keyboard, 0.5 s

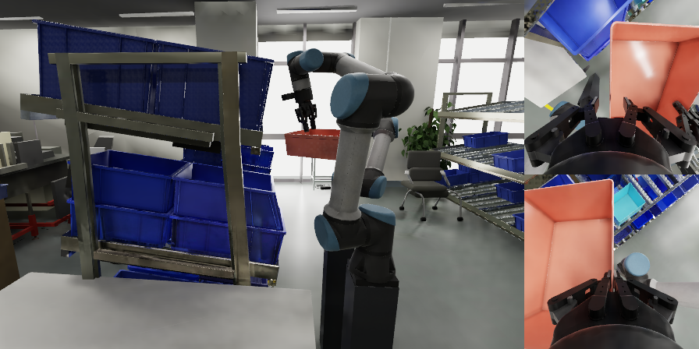R 402 125 1413, -34 92 19, 62 7 78, 4. L 201 80 1272, 23 97 -1, 62 -14 77, 50. Camera 718, 0 22 98, 100 0 0

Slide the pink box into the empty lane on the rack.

R> x4 L> a1 r5
